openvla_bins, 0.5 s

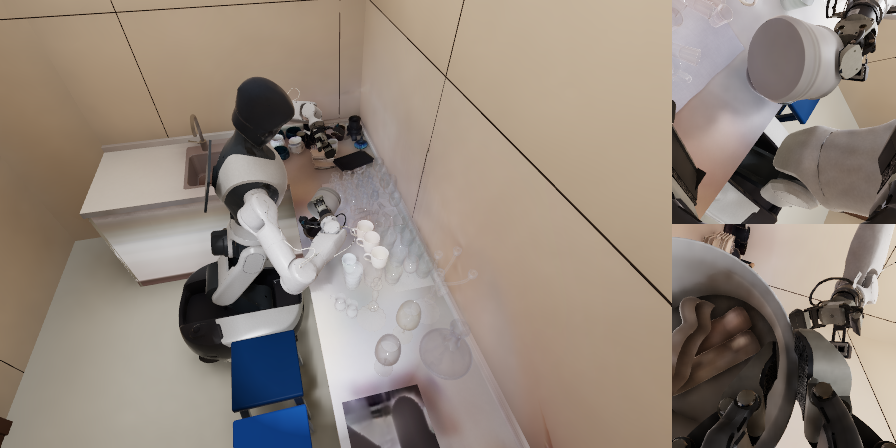R -91 -120 1634, -35 -65 67, -29 -60 -74, 10. L -46 -347 1721, 32 93 -18, -39 -5 -92, 119. Camera 1348, 0 -68 -74

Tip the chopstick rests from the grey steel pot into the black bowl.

119 146 117 169 137 112 0 128 128 128 128 128 128 255
